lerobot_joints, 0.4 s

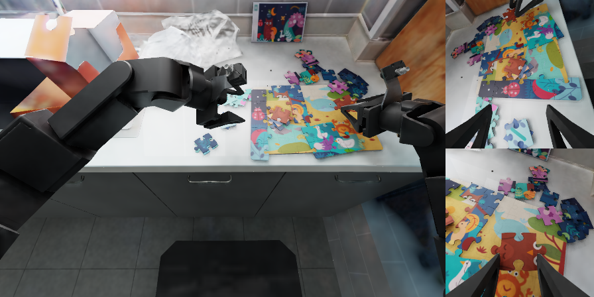R joints -2 30 -6 -110 -33 17 56, 544 -295 61, 78 25 -58, 37 -92 10, 42. L joints 41 -28 -48 101 38 -42 -45, 515 -13 98, 21 -78 -58, -94 -1 -33, 62. Torso joints 80. Base. Camera 219 25 430, 50 0 -87, -1 -100 0
{"right_j1.pos": -1.8, "right_j2.pos": 30.3, "right_j3.pos": -5.6, "right_j4.pos": -109.8, "right_j5.pos": -32.8, "right_j6.pos": 17.1, "right_j7.pos": 56.4, "right_grip.pos": 42, "left_j1.pos": 40.6, "left_j2.pos": -27.6, "left_j3.pos": -47.9, "left_j4.pos": 100.9, "left_j5.pos": 38.3, "left_j6.pos": -41.7, "left_j7.pos": -44.5, "left_grip.pos": 62, "t1.pos": 80.0, "forward.pos": 0.0, "left.pos": 0.0, "turn_left.pos": 0.0}

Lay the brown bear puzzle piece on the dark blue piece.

{"right_j1.pos": -3.9, "right_j2.pos": 33.7, "right_j3.pos": -0.2, "right_j4.pos": -109.9, "right_j5.pos": -36.6, "right_j6.pos": 27.1, "right_j7.pos": 54.1, "right_grip.pos": 38, "left_j1.pos": 41.0, "left_j2.pos": -27.2, "left_j3.pos": -48.2, "left_j4.pos": 100.4, "left_j5.pos": 38.0, "left_j6.pos": -41.9, "left_j7.pos": -44.4, "left_grip.pos": 63, "t1.pos": 80.0, "forward.pos": 0.0, "left.pos": 0.0, "turn_left.pos": 0.0}
